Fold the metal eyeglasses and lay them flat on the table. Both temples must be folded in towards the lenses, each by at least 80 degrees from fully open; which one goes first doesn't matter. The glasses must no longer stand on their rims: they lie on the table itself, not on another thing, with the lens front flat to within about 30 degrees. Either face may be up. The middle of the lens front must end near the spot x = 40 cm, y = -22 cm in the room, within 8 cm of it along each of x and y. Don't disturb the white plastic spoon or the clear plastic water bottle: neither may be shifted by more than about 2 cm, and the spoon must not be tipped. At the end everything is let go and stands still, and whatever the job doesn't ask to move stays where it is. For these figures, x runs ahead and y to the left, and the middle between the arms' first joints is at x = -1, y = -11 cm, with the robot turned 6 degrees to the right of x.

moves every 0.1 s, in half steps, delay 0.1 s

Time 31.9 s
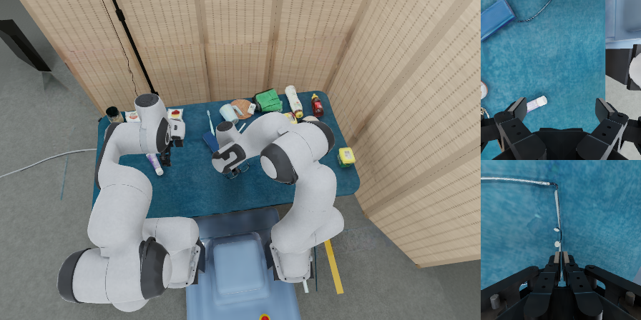C562 R494797391510598483551480416003e540650339 L429732379499600498504498400085e436646262

hold
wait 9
R500482500 L512510518501500492492
R500462500 L523522538500502484492
R502452500501496504497 L531532551499502480487
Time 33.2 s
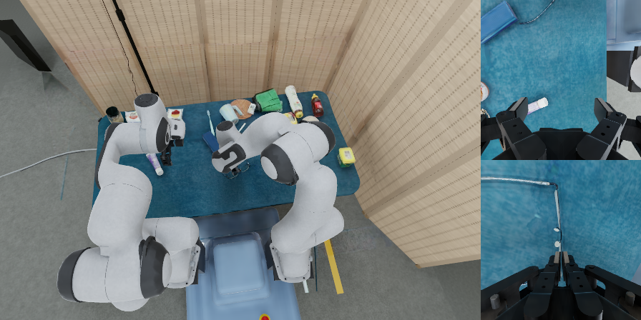C562 R494795391510598483551481416003e540649338 L431733381502600499504499400080e435645264

R502458500501494508497 L529530551499502482493
R508474503502488516497 L532522547501502482488
R507480507503482525497 L530522543501502480493
R509486509504478529497 L528526546501502480487
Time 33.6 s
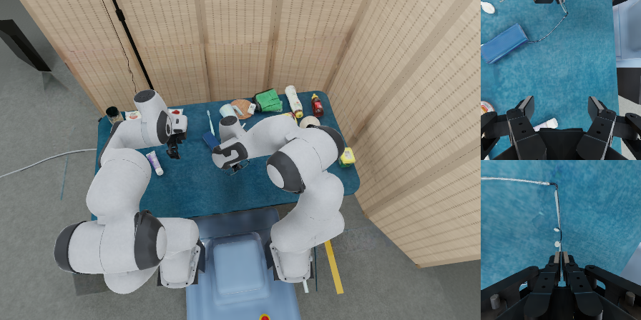C562 R495787392503599485558486420003e544645331 L437739390515599498502498400065e432641277

R509490507506476531497 L527528548501502480492
R507494509508476531497 L529526549501502482487
R507494507510476532497 L532524547501502482492
R507498507510476530497 L530524547501502480487
